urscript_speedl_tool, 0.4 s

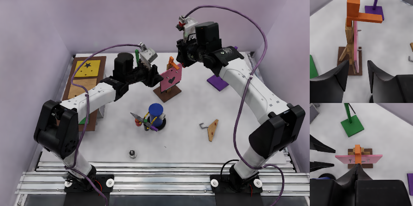R 83 533 566, -51 48 71, 81 0 59, 0. L 2 616 548, 80 26 54, 58 -10 -81, 35. Camera 827, -2 84 54, 100 3 0

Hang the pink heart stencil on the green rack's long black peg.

speedl(in_tool([0.000, 0.000, 0.000, 0.00, 0.00, 0.00]), a=5) # right
rq_move(255) # right
speedl(in_tool([-0.005, 0.000, 0.030, 0.00, 0.00, 0.00]), a=5) # left
rq_move(156) # left
